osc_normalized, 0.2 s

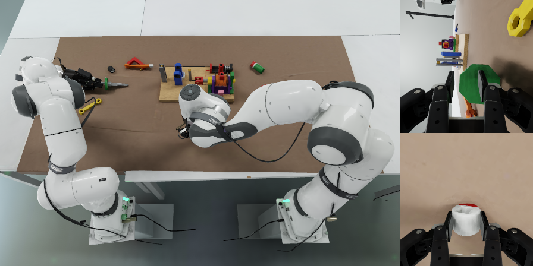R 281 42 32, 0 0 -100, 40 -91 0, 40. L 554 520 56, -15 -98 -15, -6 17 -98, 34. Camera -179 1 1049, 42 2 -91, 0 -100 -2

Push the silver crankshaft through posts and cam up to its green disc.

[0.000, 0.000, 0.000, 0.000, 0.000, 0.000, 0.99, -0.001, 0.088, 0.017, 0.001, 0.003, -0.002, 0.22]
